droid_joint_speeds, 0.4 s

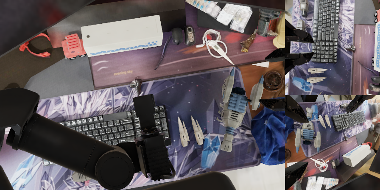R joints 30 -55 -31 -135 -11 44 74, 336 -301 190, 21 54 -82, 93 -37 0, 108. L joints -83 24 -119 -141 141 -36 84, 234 8 114, 20 1 -98, 4 -100 0, 29. Camera 167 36 1088, 19 -3 -98, -17 -99 0

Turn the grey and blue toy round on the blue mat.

[-0.17, -0.78, 0.48, 0.22, 0.11, -0.91, 0.22, 0.00, -0.38, 0.61, -0.34, -0.31, 0.01, 0.27, -0.29, 0.73]
